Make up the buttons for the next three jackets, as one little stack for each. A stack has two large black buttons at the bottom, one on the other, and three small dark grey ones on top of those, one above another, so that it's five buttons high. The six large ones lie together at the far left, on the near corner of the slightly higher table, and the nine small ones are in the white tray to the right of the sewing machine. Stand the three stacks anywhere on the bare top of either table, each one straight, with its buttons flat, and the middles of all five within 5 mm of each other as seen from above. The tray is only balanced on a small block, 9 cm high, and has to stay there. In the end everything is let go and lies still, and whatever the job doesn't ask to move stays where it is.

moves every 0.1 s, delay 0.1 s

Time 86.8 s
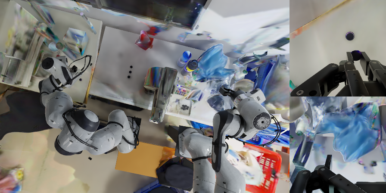C586 R622745282508587548402500518088e576702138 L374811310500600500436500423019e430684226

hold
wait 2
L508501502
L515501504
L529502508501504500490
L536503510502508500490
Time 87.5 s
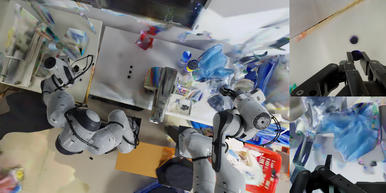C586 R622745282508587548402500518088e576702138 L378811311501600500435500424019e433683226

L550505512504514500490
L558505514505518500490
L563505514505519501490
L561505515505519501490
L560504516506519501490e500499491
